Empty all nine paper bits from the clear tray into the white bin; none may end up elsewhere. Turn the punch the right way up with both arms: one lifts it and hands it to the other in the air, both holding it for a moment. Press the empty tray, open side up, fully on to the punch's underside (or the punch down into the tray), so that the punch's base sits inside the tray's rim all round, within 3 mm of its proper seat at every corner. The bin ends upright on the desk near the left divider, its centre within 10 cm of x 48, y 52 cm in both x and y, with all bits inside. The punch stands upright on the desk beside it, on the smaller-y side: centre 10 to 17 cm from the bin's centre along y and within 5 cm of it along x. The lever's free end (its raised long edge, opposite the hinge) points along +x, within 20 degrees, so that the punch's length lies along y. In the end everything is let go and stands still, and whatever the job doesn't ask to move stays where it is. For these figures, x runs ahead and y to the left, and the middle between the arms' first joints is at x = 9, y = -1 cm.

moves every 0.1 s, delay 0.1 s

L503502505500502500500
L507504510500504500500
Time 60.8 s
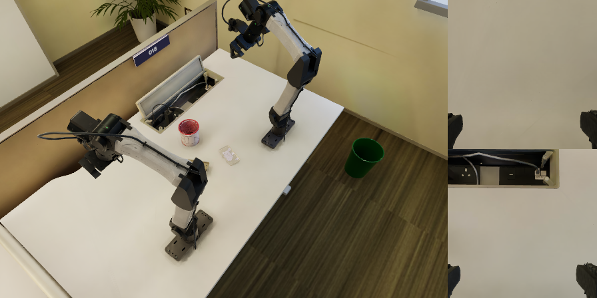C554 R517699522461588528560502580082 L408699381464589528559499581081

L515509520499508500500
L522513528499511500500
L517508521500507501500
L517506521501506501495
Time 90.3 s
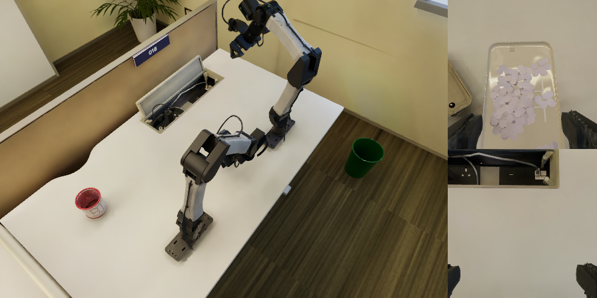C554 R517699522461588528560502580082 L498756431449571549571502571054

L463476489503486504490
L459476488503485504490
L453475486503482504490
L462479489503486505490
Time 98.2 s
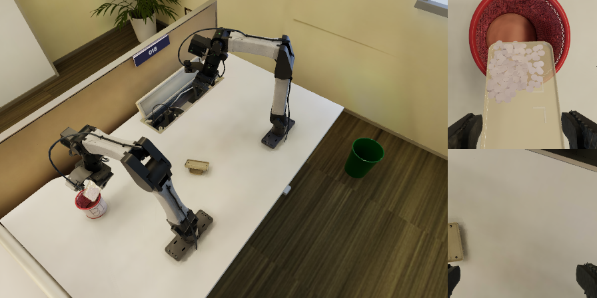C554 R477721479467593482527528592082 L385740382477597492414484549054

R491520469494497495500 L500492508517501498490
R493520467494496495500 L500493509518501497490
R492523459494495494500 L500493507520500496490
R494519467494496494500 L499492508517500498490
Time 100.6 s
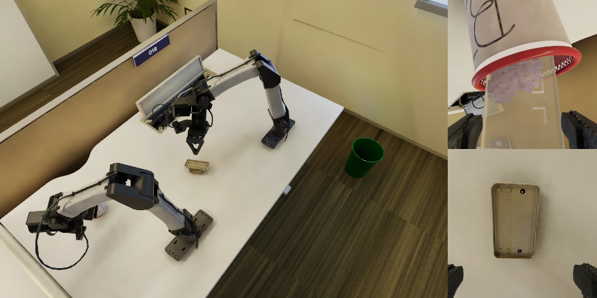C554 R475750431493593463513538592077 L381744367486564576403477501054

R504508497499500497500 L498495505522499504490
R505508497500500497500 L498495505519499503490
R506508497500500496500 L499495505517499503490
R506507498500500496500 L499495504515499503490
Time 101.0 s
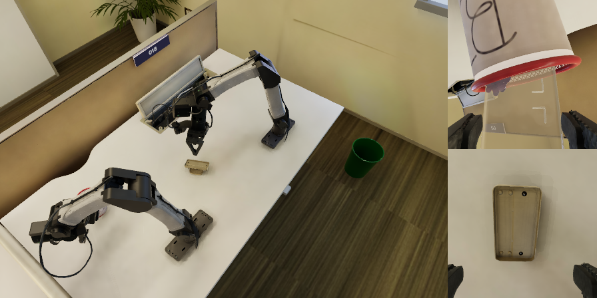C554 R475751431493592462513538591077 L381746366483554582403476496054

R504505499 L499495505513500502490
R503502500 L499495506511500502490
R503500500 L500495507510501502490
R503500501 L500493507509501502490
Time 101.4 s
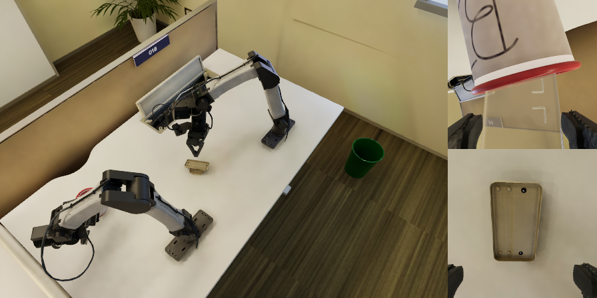C554 R476752430495592462514538591077 L381747366482551584403476494054

R502500501 L500493507509500502490
L500493507509500501490
L500493506509500501490
L499493506508500501490
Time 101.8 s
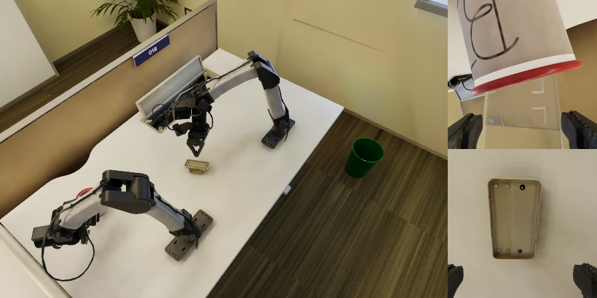C554 R477752430496593462514538591077 L381746366482549585403475494054

L499494504506500501490
L499496503504500501490
L500498502
hold
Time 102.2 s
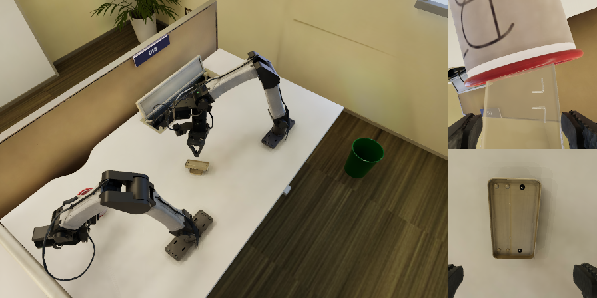C554 R477752430496593462514538591077 L381745367482545588404474493054

hold
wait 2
R496502497499501501500 L502494500495500497490
R493505494499502502500 L504489501491501495490
R491513490499502502500 L505477505483502494490
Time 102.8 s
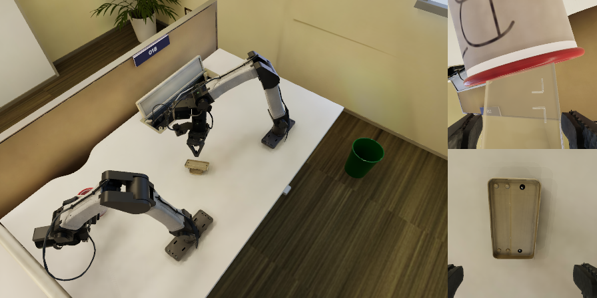C554 R476752430495592462515538591077 L381745368482544588403475492054

R490520486498502502500 L505465508476503496490
R491524486 L508459515472504499490
R492523487 L512459517470503500490
R492518489499501502500 L515468516470502500490
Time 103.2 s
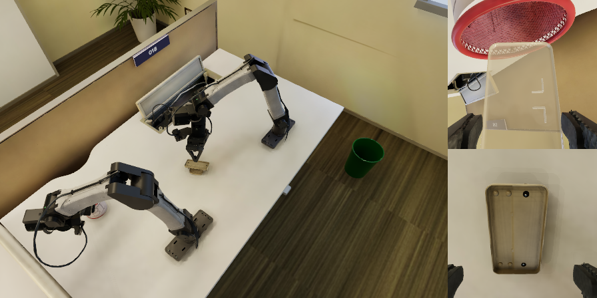C554 R476758427496592462516538591077 L381736371487560579403476501054

R492515490 L514477514469501500490
R493513492 L514484513469501502490
R495513493 L514486513469500504490
R496512494 L514488512469500507490
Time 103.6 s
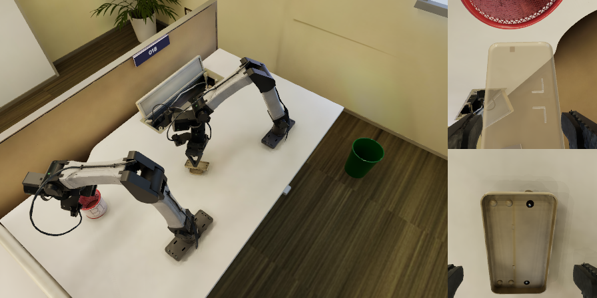C554 R475763425495592461517539591077 L384729380491578562403478514054

R495511494 L512488511470500509490
R495511494 L510491510470500511490
R495511494 L508493509471499513490
R496511495500499501500 L507496508471499514490
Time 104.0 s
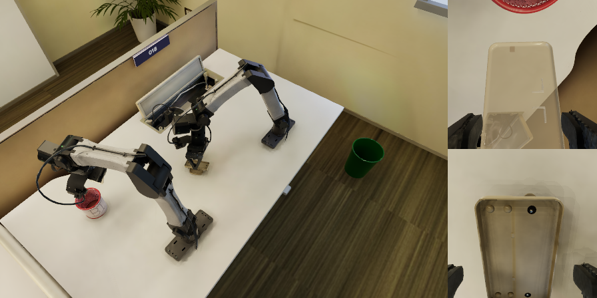C554 R475766423495592461517539590077 L389729389492591541406480526054

R497510495 L505497507472499516490
R497507497 L505500505473499517490
R497504497 L504504504473500517490
R497503498 L503510503473500516490
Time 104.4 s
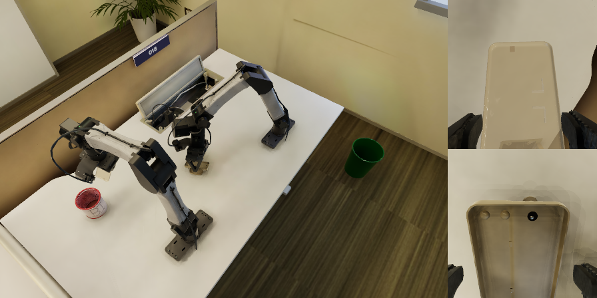C554 R475768422496592461517539591077 L394731396486597518409480537054

R498503498 L502514502472500514490
R498503498 L499519501472501513490
R498503498 L498524501471501512490
R498502498501500500493 L498524499471502512490
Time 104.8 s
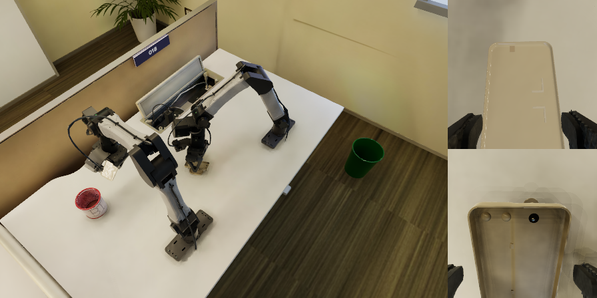C554 R474769422495592461516539590077 L398737402478598497413482547054

R499502499501500500493 L499523498471503513490
R499501500501500500493 L499523496471504514490
R498499500 L499523495472505515490
R498499501500501501493 L499524493472506515490
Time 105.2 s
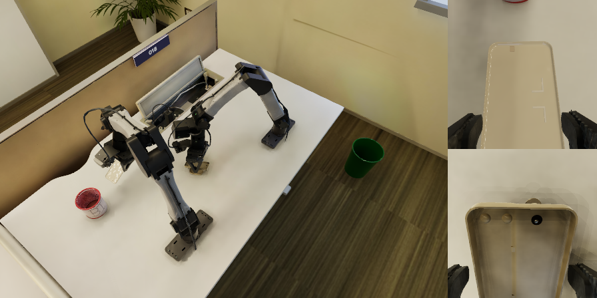C554 R475770422496592461516539591069 L400748406472593475417490555054

R498499501500500501494 L497524494473507516490
R498499501500500501492 L495522495475508516490
R499499501501500500494 L495520495477508517490
R499499501501500500481 L495515495480508516490
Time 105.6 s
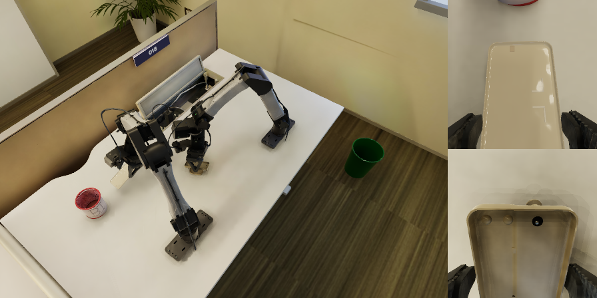C554 R475770421495592461516539591059 L403759406464582456422499563054

R499499501500500500483 L495512495482508515490
R499499500500500500489 L494508497486507513490
R499499500500500500490 L493507498489505511490
R499499500500500500490 L493504498493504509490
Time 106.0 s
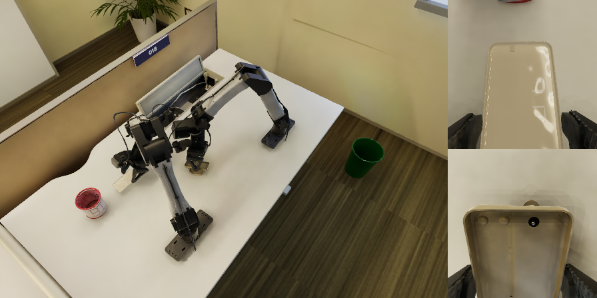C554 R474770422495592462516539591052 L405767406457573448426504567054

L493503498494504508490
L494499498495504507490
L494499499495503507490
L494500499495503506490
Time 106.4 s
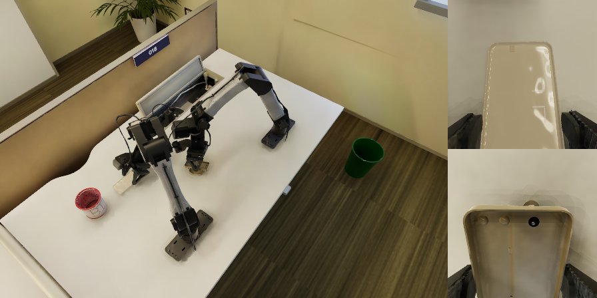C554 R474770422496592462516539591052 L404770406455572447426503567054

L495500498495503506490
L495501498495503506490
L496503498495503505490
L497504498495503505490
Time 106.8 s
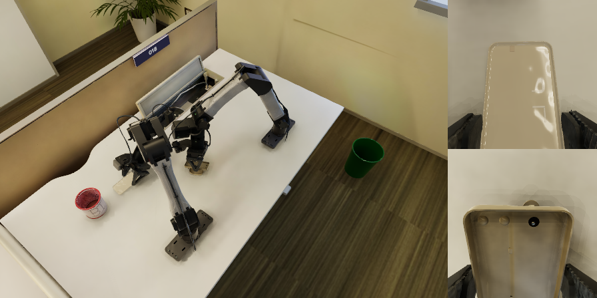C554 R474770422496592462516538591052 L404771406454571447426503567054

L498504498496503504490
L498503499496502503490
L499502499497502503490
L499502500497502503490
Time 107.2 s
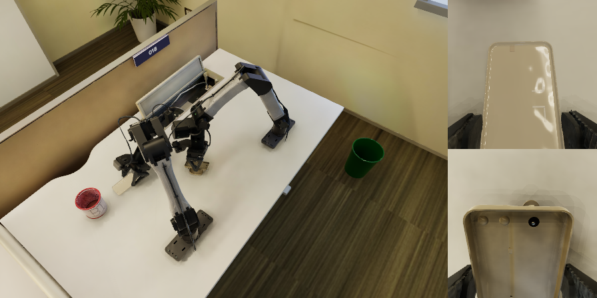C554 R474770422496592462516538591052 L403771405452569446427503568054

L499502500497502502528
L499502500497502502528
L499501500498501502521
hold
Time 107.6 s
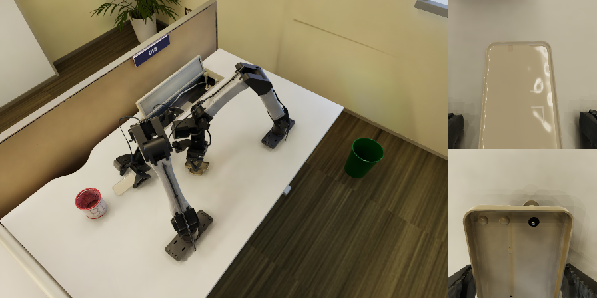C554 R474770422496592462516538591052 L403772405451568445427503569080

hold
hold
hold
hold
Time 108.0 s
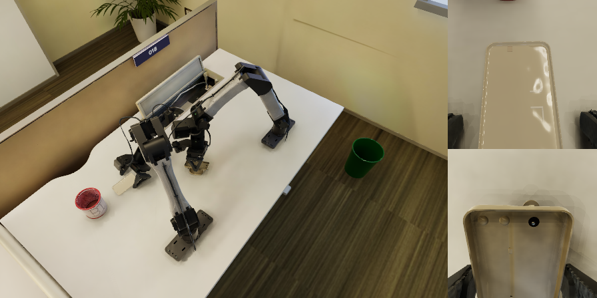C554 R474770422496592462516538591052 L403772405450567445428503569080

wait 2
R499496499 L499493502502500501500
R498492499 L499486505505501502500
R497477500498502500490 L500484512512502501500
R497465502496504499490 L502482519518504501500
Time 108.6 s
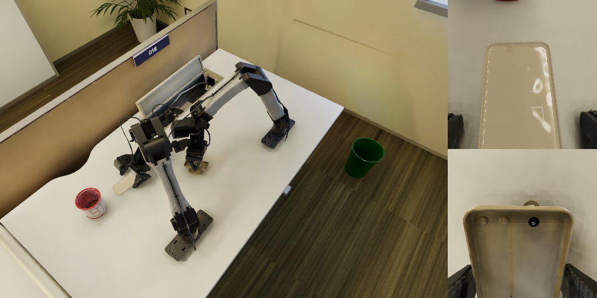C554 R474768421495592462516539591052 L403772405450567445428502569081

R499466502495504498490 L502481521519504500500
R501458504491507498490 L503482527521507500500
R501450508487511497490 L503484529521509499500
R501450508486512498490 L504485526519509499500
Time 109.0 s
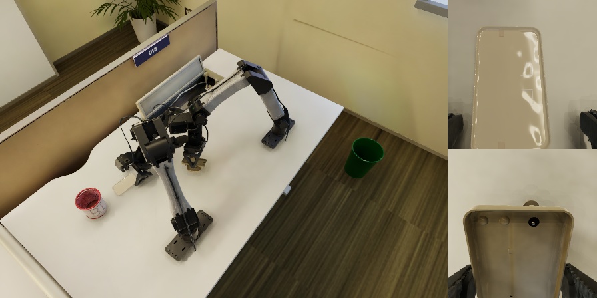C554 R472763421495591460518540590052 L404771408449574455429494570081

R500446508483513498490 L504485533522511499500
R502447508481514497490 L505485538524513499500
R503448510478515496490 L507485542527515499500
R503447511476516496490 L508484548529517499500
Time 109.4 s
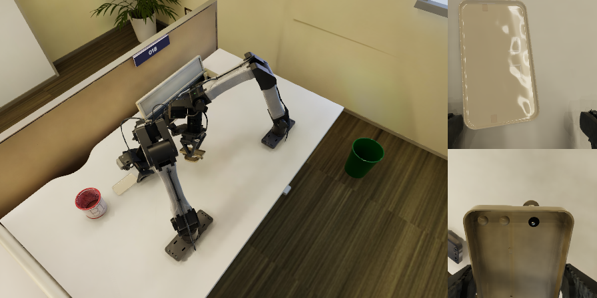C554 R471750426492585448533551579052 L407770413448581473435484575081

R504448510475516497490 L509483551529518499500
R506451509474515496490 L510481552529520499500
R509455509473514496490 L512478553529521500500
R509457510473513496490 L513475552530522500500
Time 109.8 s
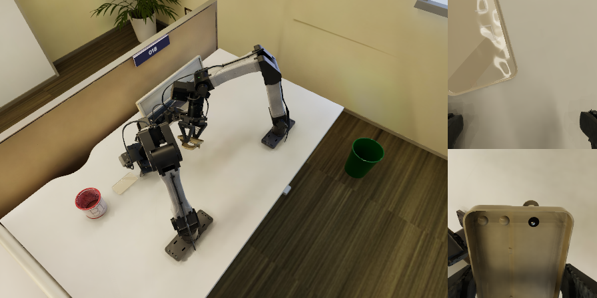C554 R469738431484576436546563563052 L409769420447584493444471578081

R509458512472512496490 L515472551529522501500
R509455512472511498490 L515468550529523502500
R511454513471510499490 L516464547528523505500
R513454514471509499490 L515459544527523507500
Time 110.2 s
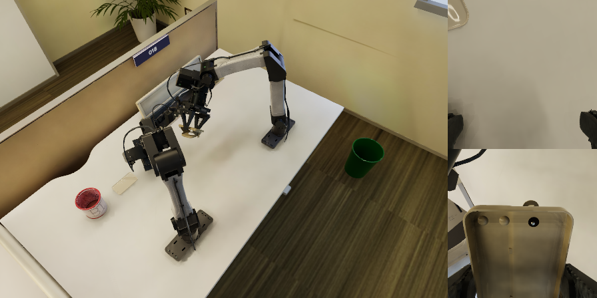C554 R471728438476559423560571537052 L415768430451584524459454579081

R515453515470508500490 L515453542527523509500
R517453516469507501490 L514447541528523510500
R521453517469506502490 L515442538528523512500
R523452517469504502490 L516440536528522513500
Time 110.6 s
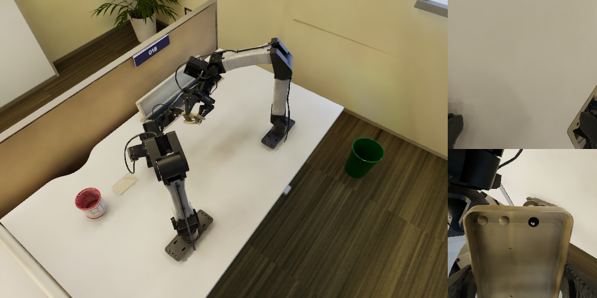C554 R473719446467541415565575510052 L420764437457577547475439576081

R518461509476501503490 L518438533528522515500
R513471501483498504490 L519436530528522516500
R510482495489496504490 L520434526529521517500
R509487495492496503490 L520431524529521517500
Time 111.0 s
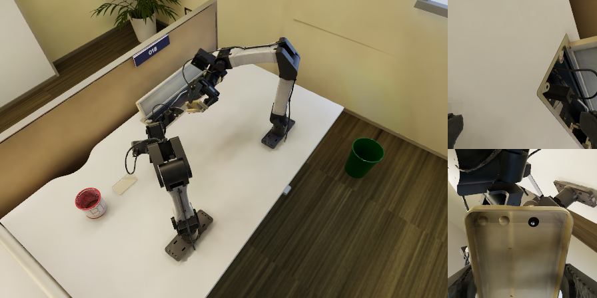C554 R476711451462525411566575493052 L427758443463564567494426567081

R509489495494497503490 L522430521529521518500
R509490496495497503490 L523428518530521519500
R508491496496498503490 L525428514530520520500
R505492498497498503490 L527427511530520521500
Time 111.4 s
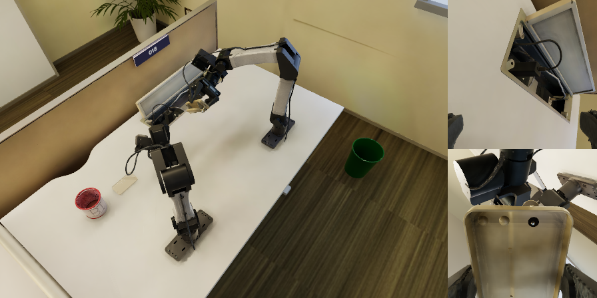C554 R477709450463521409565575491052 L433749446472548583512416553081

R503495499 L528425507530519522500
L529424503531519522500
L530425499531518523500
R499502501 L531426496531518523500
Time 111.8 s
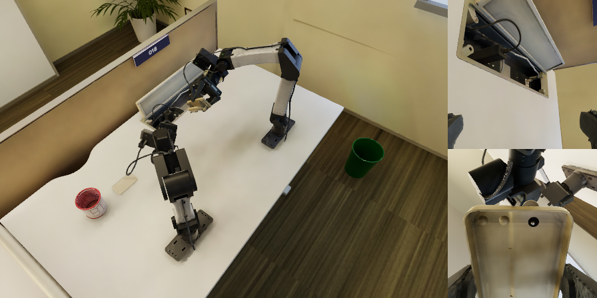C554 R478707449464518408564576490052 L441740446482531593530411535081

R499502501 L532427492531517523500
R499502501 L532427488532516524500
R499502501 L534429484532516524500
R499502501 L534430481532515525500
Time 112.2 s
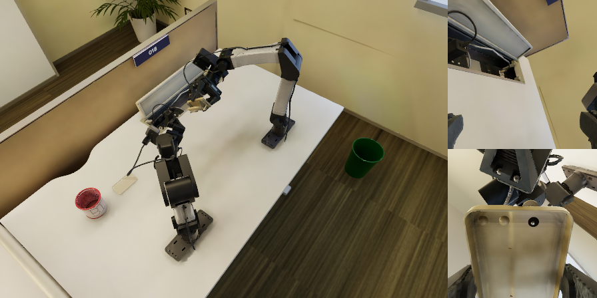C554 R478707449464518408564576490052 L450732444494513599547413514081

R499502500 L526438485527511520500
R499502500 L524441484527510519500
L523445483526509518500
R499502500 L523449481524509518500
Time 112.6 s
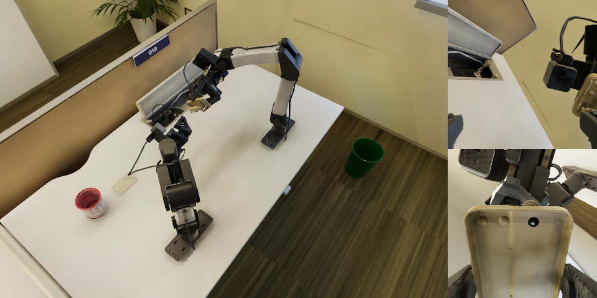C554 R478707449464518408564577490052 L456724441505498600558419496081

L519452484522507515500
L518452485522506515500
L517456486520505513500
L516460486519505513500
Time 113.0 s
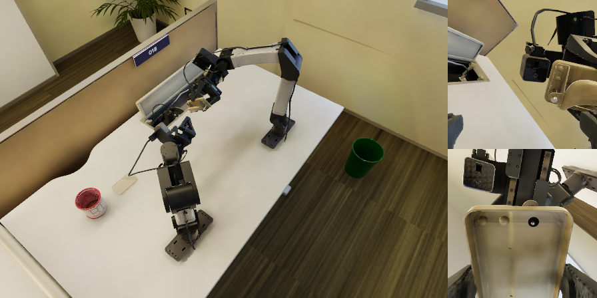C554 R478707449464518408564577490052 L461720438512490599564425484081

L514460486518505512500
L513461487518504511500
L513463487518504511500
L513463486518504511500
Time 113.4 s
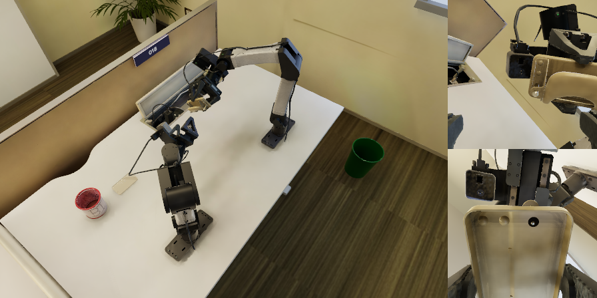C554 R478707449464518408564577490052 L464717437517485598567429478081

L512465487516503510500
L509468489515502509500
L507470489514501508500
L506471490513501507500
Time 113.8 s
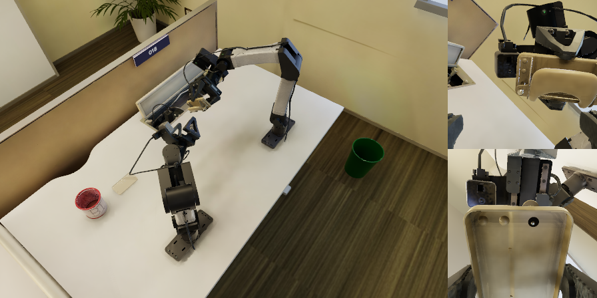C554 R478707449464518409563577490052 L466715436520482596568432474081

L505472490512501507500
L505472491512501506500
L504474492511501506500
L502482494508500504500
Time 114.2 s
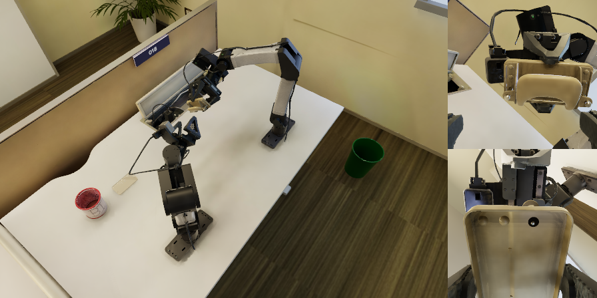C554 R478708449464518409564576490052 L467712435521478595570436469081

L501490497505500502500
L500495499
hold
L499502501
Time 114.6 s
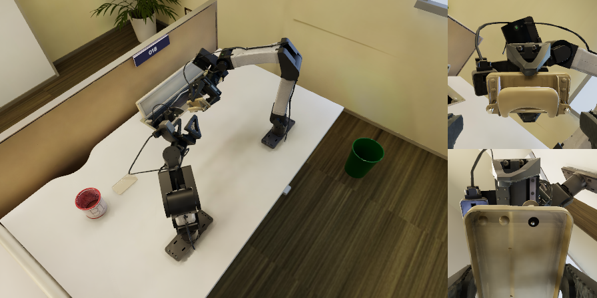C554 R478708449464518409564576490052 L467708434522472593572440465081

L499502501
L499503501
L499503502
L499503502
L499503501
hold
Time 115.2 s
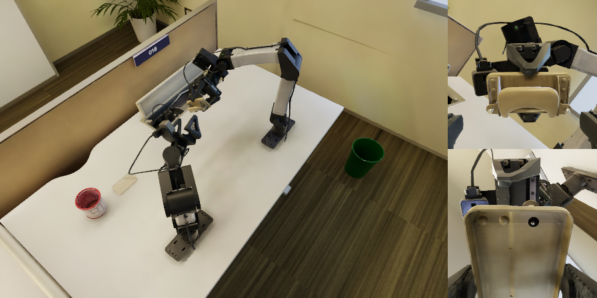C554 R478708449464518409564576490052 L467708434522472594572440465081

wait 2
L502499502
L504497504500499499500
L506495509501500499500
L506494514
L504492516501500499500
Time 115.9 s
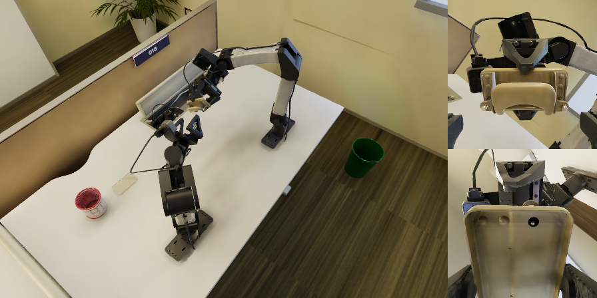C554 R478708449464518409564576490052 L470708435524473593571439464081

L503490516
L502491514
L502493513502500500500
L500495509
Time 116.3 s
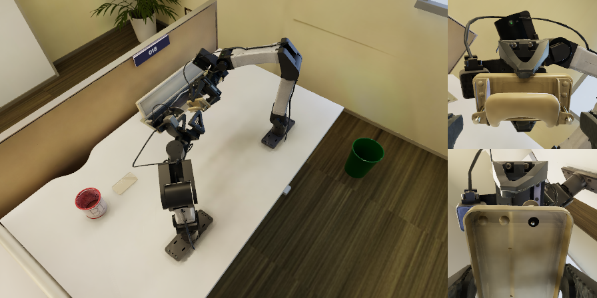C554 R478708449464518409564576490052 L471707439525472593570439463081

L500493509
L502491508
L502489508503500500500
L502491509
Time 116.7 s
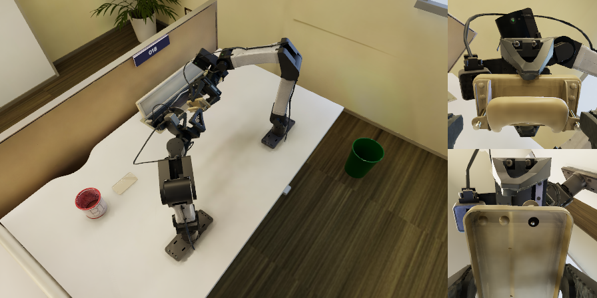C554 R478708449464518409564576490052 L472707442525473593570439463081

L502492509502500500500
L502492508
L501493505
L499494503
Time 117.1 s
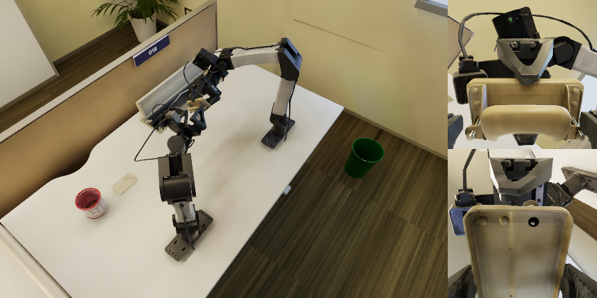C554 R478708449464518409564576490052 L473706443526472592569439462081

L499494503
L499494503
L499495503501499500495
L499496503501500500495
L500498502500500500493
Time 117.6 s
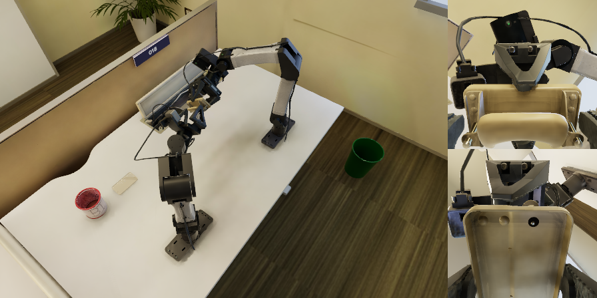C554 R478708449464518409564576490052 L472705444526471592569439461078

L500500502500500500495
L500501501500500500492
L500501501500500500494
L500500500500500500476
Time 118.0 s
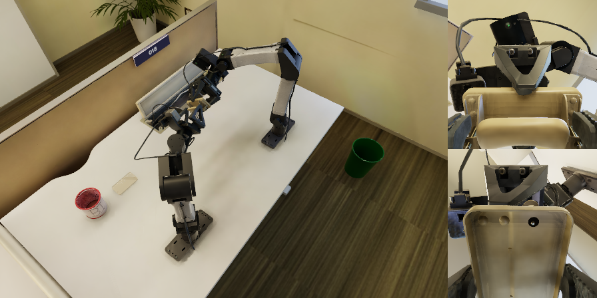C554 R478708449464518409564576490052 L472705444526471592569439461068

L501499500500500500478
L500499500500500500484
L500499500500500500485
L500499500500500500485
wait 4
R500499500500500500531
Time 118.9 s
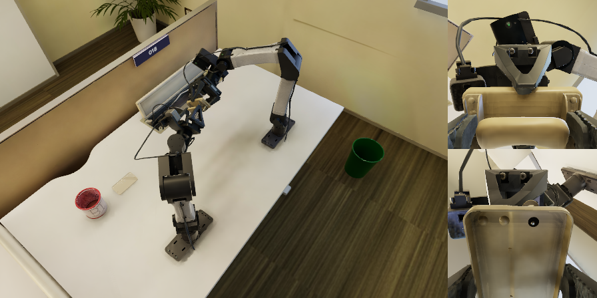C554 R478708450464518409564576490052 L472705445526471592569439461061

R500499500500500500531
R500499500500500500521 L500498499
L501493498503500501490
L501491497504500501490
